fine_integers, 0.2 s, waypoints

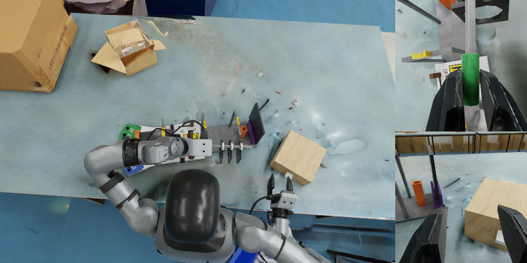R 174 -273 137, 99 -8 -7, -8 -100 0, 47. L 244 15 201, 36 -47 -81, -93 -7 -37, 16. Camera -30 9 983, 38 1 -92, 8 -100 2
17431,-27287,13729,22589,-981,21046,4725,24384,1452,20144,20324,-20954,9419,1579

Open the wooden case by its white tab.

17076,-30294,7812,21983,-4025,18727,4635,26161,1772,18899,21135,-20318,9483,0
